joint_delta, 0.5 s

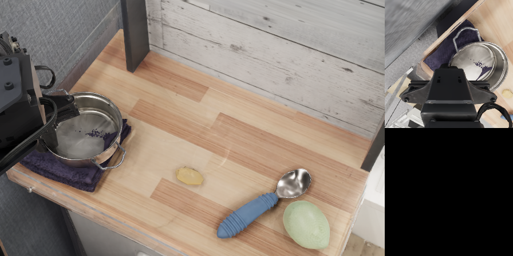R joints 44 18 23 -6 50 -2, 236 208 40, 7 -7 -100, 75 -66 10, 6. Camera -7 -115 606, 50 26 -83, 46 -89 0

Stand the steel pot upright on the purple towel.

R504506500497498504534
